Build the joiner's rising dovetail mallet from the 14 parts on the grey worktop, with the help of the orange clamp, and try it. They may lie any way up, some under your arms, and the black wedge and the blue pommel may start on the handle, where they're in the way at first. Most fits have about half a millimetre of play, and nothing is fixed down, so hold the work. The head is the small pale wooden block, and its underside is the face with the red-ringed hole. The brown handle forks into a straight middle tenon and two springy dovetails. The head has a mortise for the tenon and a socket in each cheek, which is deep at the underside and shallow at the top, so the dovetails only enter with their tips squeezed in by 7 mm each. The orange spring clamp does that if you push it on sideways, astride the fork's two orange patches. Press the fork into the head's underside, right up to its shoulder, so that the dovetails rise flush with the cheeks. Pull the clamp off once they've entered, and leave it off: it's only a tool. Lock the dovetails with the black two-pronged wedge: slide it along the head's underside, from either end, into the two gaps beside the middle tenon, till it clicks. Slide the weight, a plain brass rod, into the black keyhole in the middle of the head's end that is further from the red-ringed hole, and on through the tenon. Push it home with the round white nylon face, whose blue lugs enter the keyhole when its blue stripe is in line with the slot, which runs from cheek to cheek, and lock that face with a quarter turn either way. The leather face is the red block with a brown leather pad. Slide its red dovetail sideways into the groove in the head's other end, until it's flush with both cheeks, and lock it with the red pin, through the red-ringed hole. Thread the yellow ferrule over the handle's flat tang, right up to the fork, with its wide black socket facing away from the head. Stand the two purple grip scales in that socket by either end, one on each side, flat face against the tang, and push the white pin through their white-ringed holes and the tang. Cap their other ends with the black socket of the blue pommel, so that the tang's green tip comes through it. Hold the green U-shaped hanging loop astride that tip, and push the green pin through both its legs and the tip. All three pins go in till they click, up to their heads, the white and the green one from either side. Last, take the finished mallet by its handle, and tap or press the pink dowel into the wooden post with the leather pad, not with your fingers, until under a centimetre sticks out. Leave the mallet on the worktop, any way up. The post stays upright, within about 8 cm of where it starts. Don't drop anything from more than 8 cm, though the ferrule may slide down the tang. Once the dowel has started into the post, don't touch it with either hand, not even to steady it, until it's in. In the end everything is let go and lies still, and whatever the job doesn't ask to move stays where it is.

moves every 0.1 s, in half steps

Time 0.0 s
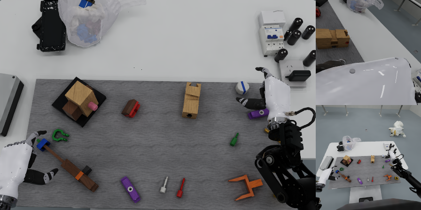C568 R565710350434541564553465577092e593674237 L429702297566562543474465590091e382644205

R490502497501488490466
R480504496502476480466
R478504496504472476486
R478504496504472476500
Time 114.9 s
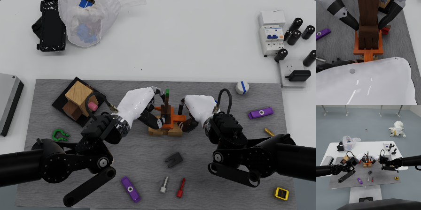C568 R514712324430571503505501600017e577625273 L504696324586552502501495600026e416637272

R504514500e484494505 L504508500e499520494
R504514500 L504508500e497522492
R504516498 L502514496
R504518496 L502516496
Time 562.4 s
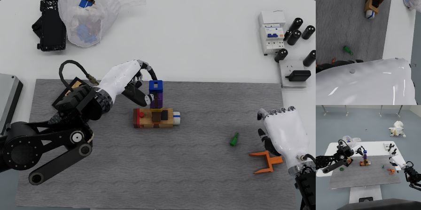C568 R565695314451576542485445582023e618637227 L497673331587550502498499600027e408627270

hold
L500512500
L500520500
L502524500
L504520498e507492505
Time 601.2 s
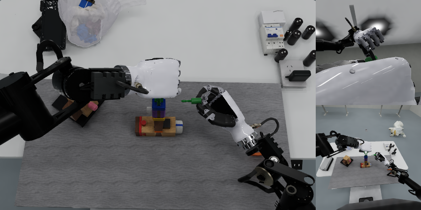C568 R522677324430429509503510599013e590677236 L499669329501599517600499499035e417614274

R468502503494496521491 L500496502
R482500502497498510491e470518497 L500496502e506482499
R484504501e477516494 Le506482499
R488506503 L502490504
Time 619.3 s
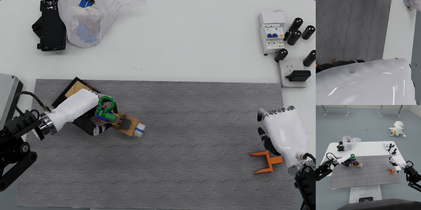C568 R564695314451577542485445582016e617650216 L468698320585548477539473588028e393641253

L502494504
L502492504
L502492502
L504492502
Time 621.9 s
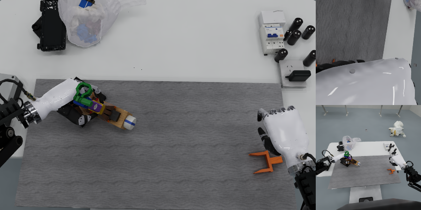C568 R564695314451577542485445582016e617650216 L459697326585547476540472587028e395643254

L496504502
L496504502
L496504502
hold
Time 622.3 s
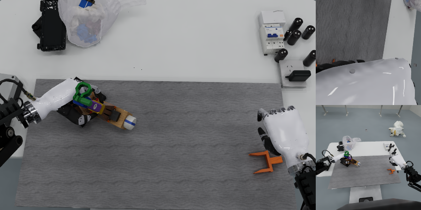C568 R564695314451577542485445582016e617650216 L459697326585547476540472587028e395643254

hold
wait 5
L525498484
L549498465
L561496460496506504490
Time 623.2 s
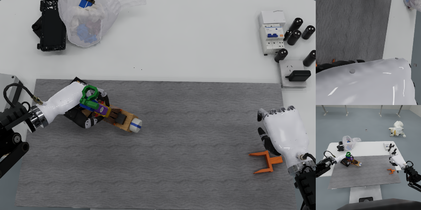C568 R564695314451577542485445582016e617650216 L464697323584549477540474588027e394642254

L556498471491508511490
L540494498490510519490
L529496513486512527490
L520504522490510525490
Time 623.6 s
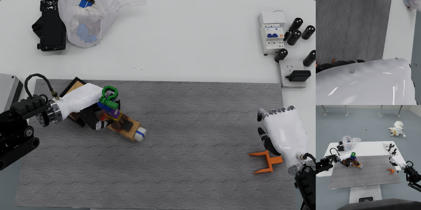C568 R564695314451577542485445582017e617650216 L470699323574559467547490588027e396638258

L520508518494508517490
L515514511493504513490
L512512503497504506490
L510510499
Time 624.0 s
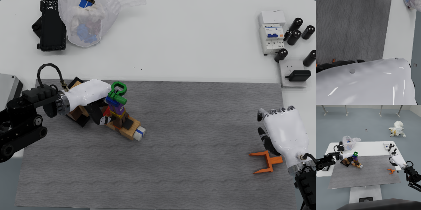C568 R564695314451577542485445582017e617650216 L471702325568564463550497587027e401637262

L508512497
L508512495
L507512493
L507510493
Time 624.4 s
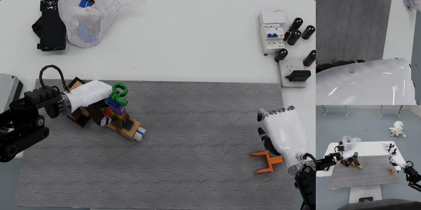C568 R564695314451577542485445582017e617650216 L471705326568564463550497587027e402639263

L505510493
L506508495
L506504495
L508500495
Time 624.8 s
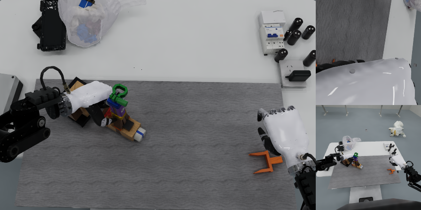C568 R564695314451577542485445582017e617650216 L471706326568564463550497587027e402639263

L507498493
L505498493
L504500496
hold
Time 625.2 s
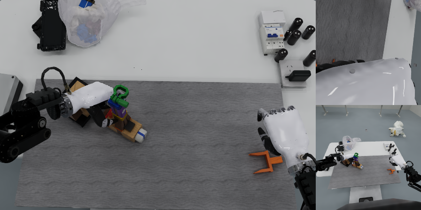C568 R564695314451577542485445582017e617650216 L472706325568563463550497586027e402640263

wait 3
L500504500
L500508500
L500508500
L502508500
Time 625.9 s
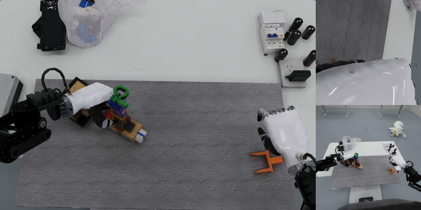C568 R564695314451577542485445582017e617650216 L472707325568563463550497586027e402640263

L502510500502500502490
L502508500
L502504498500500500520
L500502500500500500520
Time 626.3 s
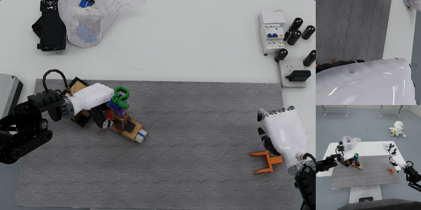C568 R564695314451577542485445582017e617650216 L472708325568564463550496586032e403641263

L500502500500500500516
L500502500498500502505
L500502498
hold
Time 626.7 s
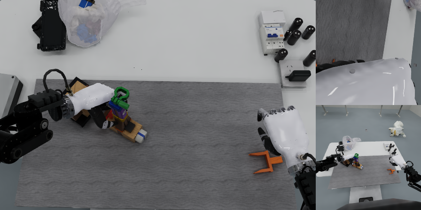C568 R564695314451577542485445582017e617650216 L472708325567564463550497586037e403640263

hold
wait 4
L483478510
L468456519
L452444529506498499500
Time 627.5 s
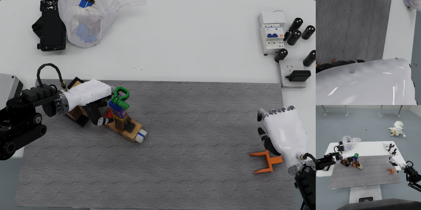C568 R564695314451577542485445582017e617650216 L470704326567564462551498586037e402638263

L446444529508496499500
L435456518514492499500
L430464508520488498500
L425474497520488498500
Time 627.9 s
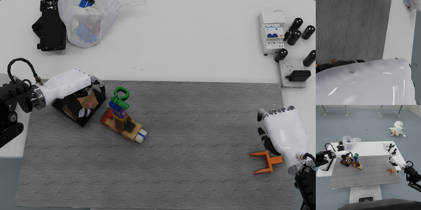C568 R564695314451577542485445582017e617650216 L457694330570566473546486588037e394633257

L423480491522486502500
L422482487522486504500
L426486485520488502500
L426486487520486504500
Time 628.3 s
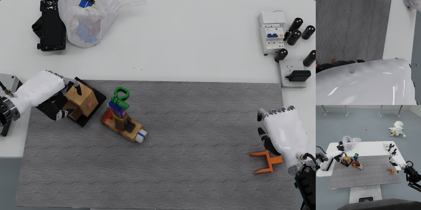C568 R564695314451577542485445582017e617650216 L443689328571570491539472588037e386629247

L426488485521484508500
L434490486519486508500
L433490488519486508500
L427490489521482510500
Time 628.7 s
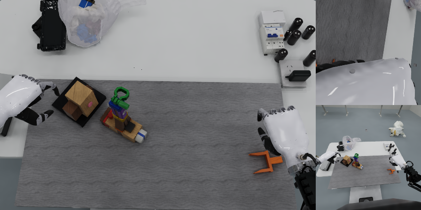C568 R564695314451577542485445582017e617650216 L431686326567574510532460586037e382625238

L441494489515486509500
L447498491513486509500
L447496495515484511500
L451498493513486509500e491500471
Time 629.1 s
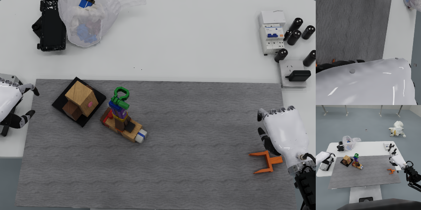C568 R564695314451577542485445582017e617650216 L420684325560576525526452584037e380623233

L467500493509492505500e494506476
L471514487504492504500
L473506494506492503500
L476500498506492503500
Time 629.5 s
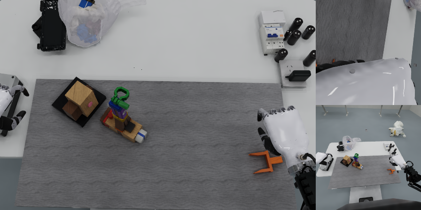C568 R564695314451577542485445582017e617650216 L415684324556576533523448582037e379623230

L480502498506492503500
L486502495504494504500
L488502497502496504500
L488500497502496502500e497512486
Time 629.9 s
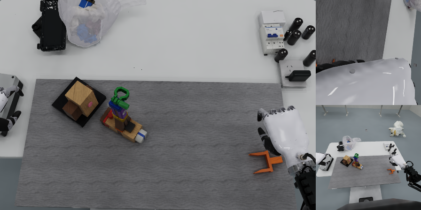C568 R564695314451577542485445582017e617650216 L412683325553576538521445581038e379623229

L488500497504496502500e497514484
L485520487500496502500
L493510495
L496502500
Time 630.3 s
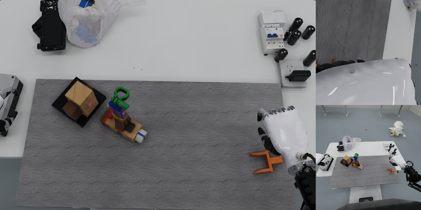C568 R564695314451577542485445582017e617650216 L410684324552576540520444580038e379625227

hold
hold
hold
hold
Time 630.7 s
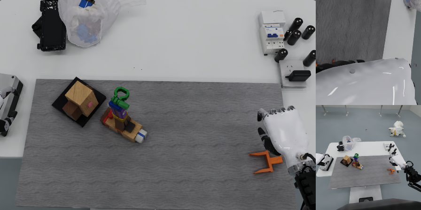C568 R564695314451577542485445582017e617650216 L410684324551576540520444580038e379625227

hold
hold
hold
hold
